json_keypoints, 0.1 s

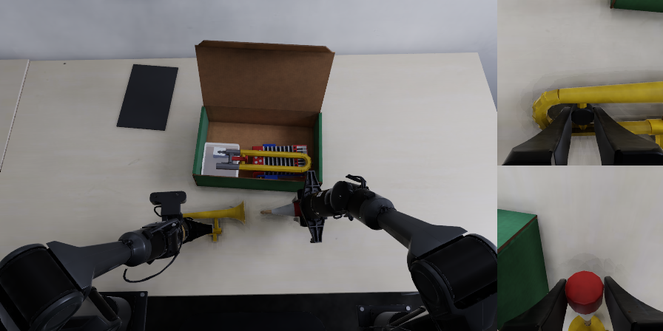R 264 -105 41, 15 35 -92, -97 -11 -20, 36. L 210 182 23, 33 3 -94, 10 -99 0, 22. Camera 9 -2 911, 39 3 -92, 5 -100 -1
{"right": {"points": [246.0, -146.8, 152.3, 290.8, -101.6, 46.8, 236.5, -107.7, 35.8]}, "left": {"points": [171.1, 178.1, 136.1, 212.4, 161.3, 22.8, 208.3, 202.7, 22.8]}}

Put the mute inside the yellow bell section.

{"right": {"points": [249.0, -137.1, 153.5, 275.6, -91.5, 45.2, 256.2, -93.7, 41.3]}, "left": {"points": [171.3, 177.9, 136.1, 211.6, 171.9, 22.8, 209.6, 191.8, 22.8]}}
